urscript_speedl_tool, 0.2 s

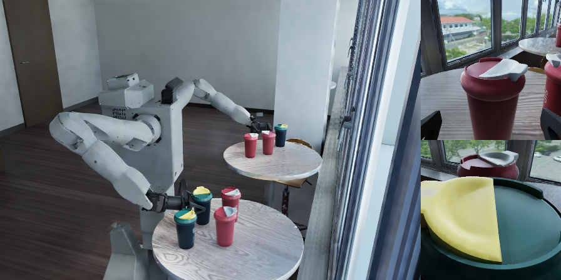R -38 783 1355, 97 17 17, 18 -1 -98, 78. L 342 759 2235, 25 -2 -97, -97 1 -25, 89. Base. Head 0 32. Camera 871, 0 34 94, 100 0 0

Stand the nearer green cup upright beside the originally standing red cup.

speedl(in_tool([0.003, -0.007, 0.006, 0.04, 0.04, -0.04]), a=5) # right
rq_move(1) # right
speedl(in_tool([0.000, 0.000, 0.000, 0.00, 0.00, 0.00]), a=5) # left
rq_move(0) # left
set_base([0.000, 0.000, 0.00])
set_head([0.00, 0.00])
